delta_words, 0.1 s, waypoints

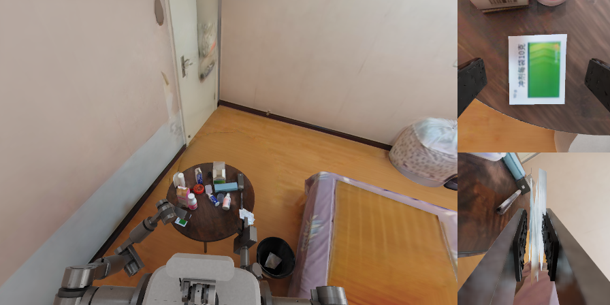R 136 1208 610, 7 16 99, 47 -88 11, 12. L -244 1230 645, 13 94 31, 92 0 -39, 83. Camera 1858, 2 72 69, 100 -3 0

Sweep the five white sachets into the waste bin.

R right 103 down 9 away 17 tipnear 6 cw 20 tipleft 20 close 5 L left 2 down 1 away 1 tipaway 0 close 1
